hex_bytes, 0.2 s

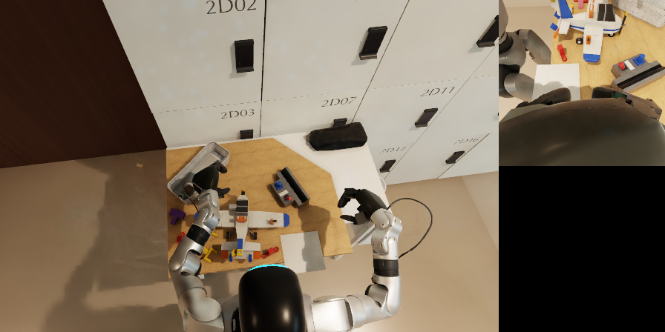R 271 919 336, -76 64 -6, -8 1 100, 23, tips -29 68 130, -28 98 125, -56 43 54. L -82 975 465, 51 79 33, -22 -25 94, 48, tips 9 55 131, 6 111 134, 43 42 58. Camera 1115, 0 88 47, 100 0 0

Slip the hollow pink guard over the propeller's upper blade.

800800800800800800B1C80080080080080080080080080085A7877BB87085E9AEAA87F28597F67EF7AF7F4800800800
